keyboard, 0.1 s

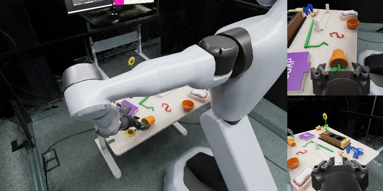R 425 615 1059, -89 45 4, 4 0 100, 23. L -4 776 632, 52 66 54, 74 -2 -68, 82. Camera 825, -1 67 74, 100 1 0

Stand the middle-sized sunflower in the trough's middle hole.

L> d1 f2
